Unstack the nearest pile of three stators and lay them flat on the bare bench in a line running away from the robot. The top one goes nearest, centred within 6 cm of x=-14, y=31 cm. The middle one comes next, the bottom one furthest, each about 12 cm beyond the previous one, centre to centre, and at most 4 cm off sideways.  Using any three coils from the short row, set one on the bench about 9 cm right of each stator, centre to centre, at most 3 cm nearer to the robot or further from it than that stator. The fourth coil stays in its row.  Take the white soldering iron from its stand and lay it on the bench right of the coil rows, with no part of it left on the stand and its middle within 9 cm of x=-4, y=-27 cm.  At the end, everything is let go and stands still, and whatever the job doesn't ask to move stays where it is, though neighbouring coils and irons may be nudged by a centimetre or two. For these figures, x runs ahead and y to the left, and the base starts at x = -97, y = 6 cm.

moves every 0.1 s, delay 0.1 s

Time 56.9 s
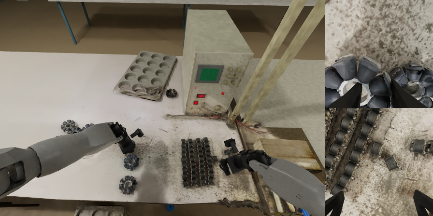C549 R581694328487593535593500536089e647618222 L459713355518598508553497415037e393603276 E500549

R500498500e509486510 L509494522504501500490
Re511482512 L501502519504499500490
R504494504 L500505519504499501490
R506491510503501499500 L502502516504499501490
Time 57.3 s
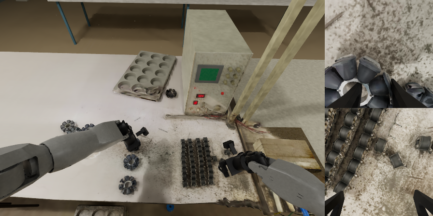C549 R581693329487593535593500536089e650614225 L462717358517598508553497415037e399606279 E500549

Re508485510 L504499515504500500490
R496505492e510483511 L503496515504500499490
R502498498 L500496516504499500490
R505491509 L497496515503499500490
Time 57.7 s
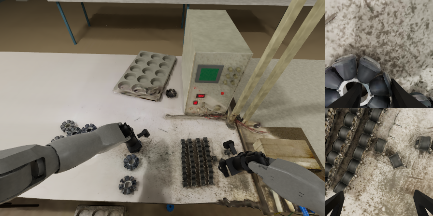C549 R580695327486593534593501537089e651612227 L464719358518598508552498415037e401608279 E500549

R501497501 L497498513503499500490
R497503494e507486510 L497498513503499500490
R498503494e507484511 L497496512503499500490
R503495504 L497494512503499501490
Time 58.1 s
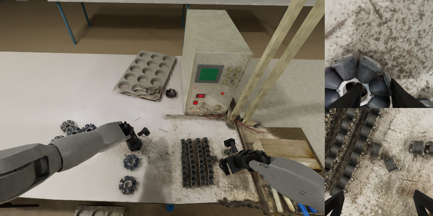C549 R579697325485594532593502537089e652610229 L464719361519598510552498415037e402608280 E500549

R505491511 L496494510503499501490
R499500498 L497494510
R497505491 L497494510
R498503495 L496494509
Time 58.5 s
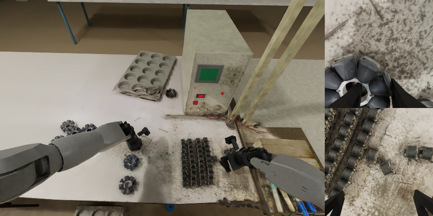C549 R580695328486593535593500537089e653608230 L464720361519598510552499415037e402608280 E500549

L497494508
R501496502 L498495506
R501497501 L499496504
L498497503
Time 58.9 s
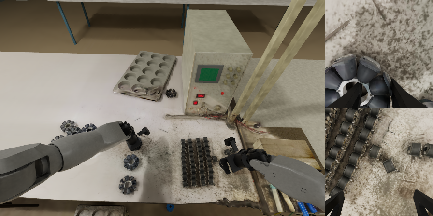C549 R581694328486593535593500536089e653608230 L464720361518598511553500415037e402608280 E500549

L498497502
R499498500 L499497502
R499498499 L500498502
hold
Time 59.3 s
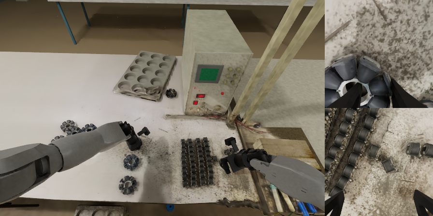C549 R581694328486593535593500536089e654608230 L464720362518598511553500415037e402608280 E500549

hold
L499498500
L499498500
hold
L501498500
L500498500
L500498500
L500498500
L501498500
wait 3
L500498500500500500519
L500498499500500500519
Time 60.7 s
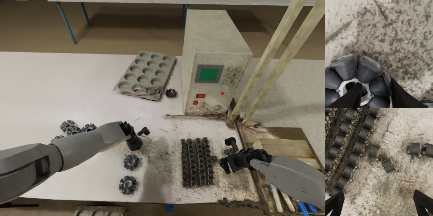C549 R581694328486593535593500536089e654608230 L464720362518598512553500415037e402608280 E500549

L500498500500500500518
L502499498
L501498499
hold
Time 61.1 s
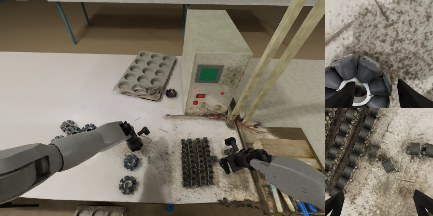C549 R581694328486593535593500536089e654608231 L464720362518598512553501415054e402608280 E500549

L501498499
R504503503499494500463 L498484497
R507507506499487499463 L495469496
R512504509500489498477 L493469496
R513500512500490498500 L483470499501498499500
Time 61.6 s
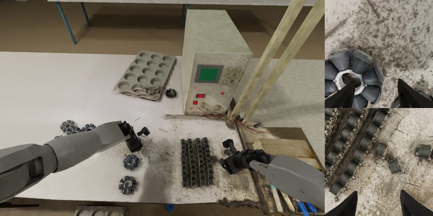C549 R582697329481593531587501550050e654605233 L462711360518598512552501415055e396604278 E500549

R510502510500488499500e505484516 L476473494501497498500
R509504509500489499500e504485517 L474477490501497498500
R508502511500489499500 L468484489502495499500
R510499515501489498500 L466487487502494498500
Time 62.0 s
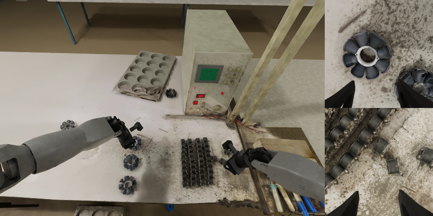C549 R584701329477594525577501564051e655602238 L452702359520597516557502418055e386599272 E500549

R506499513501489499500 L466490483501495497500
R503500507500494500500 L475495488500497499500
R502507507500498500500 L475494489501496499500
R500515508 L475490488502495497500
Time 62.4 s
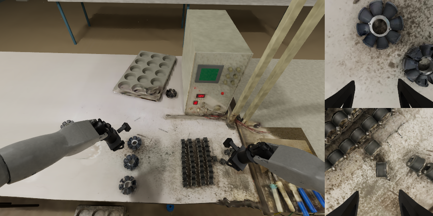C549 R586702333476594524572500570051e655601241 L441701355520596519561502421055e379595264 E500549

R499520508500498500500 L470489484502495496500
R497511506e494501510 L472494488500496499500
R498502504e498496508 L471494489501496500500
R499494506 L473490489502495498500
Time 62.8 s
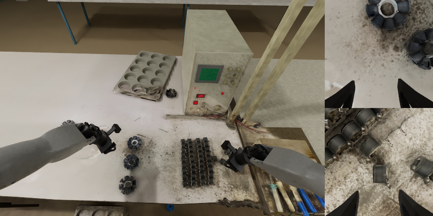C549 R586709333476594523570501571051e653603244 L430697351523595523566502425055e372591256 E500549

R501493507 L473489486502495497500
R501496503 L474494489500496499500
R501497502 L478495491500497499500
R501497502 L483493493501497498500
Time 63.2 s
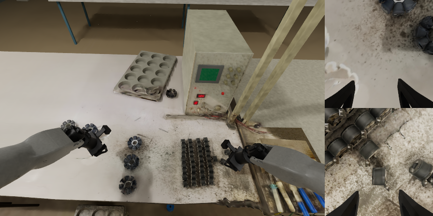C549 R586708334476594524570500571051e653602244 L421695347524594525570501429055e367587250 E500549

R500498501 L486493493501498498500
L488495492500498499500
R500498500 L489495494
R500498500e501493504 L493495495501499499500
